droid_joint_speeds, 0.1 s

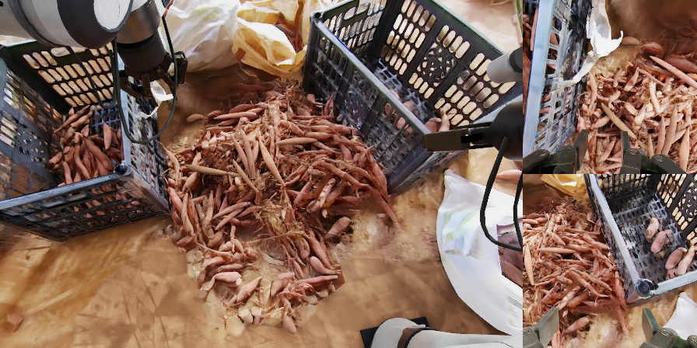R joints -6 -64 -7 -162 0 126 -10, 349 -360 389, 48 2 -87, 0 -100 -2, 88. L joints 10 10 -31 -100 8 110 -37, 591 129 328, 5 3 -100, 24 -97 -2, 38. Camera 153 -17 801, 42 -5 -91, -18 -98 -3

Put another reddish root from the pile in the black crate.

[0.00, 0.00, 0.00, 0.00, 0.00, 0.00, 0.00, 0.00, -0.13, 0.01, -0.05, -0.15, 0.04, 0.17, -0.22, 0.57]
